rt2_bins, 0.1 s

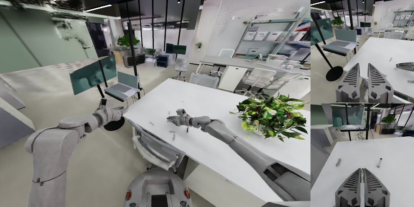R 603 -112 49, 63 54 -55, 65 -76 0, 10. L 531 234 246, 85 -23 -47, -25 -97 0, 33. Base. Camera 53 25 666, 78 -2 -62, -2 -100 0

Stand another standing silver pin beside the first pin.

0 132 122 131 127 129 123 249 128 128 128 128 128 128 184 128 128 128
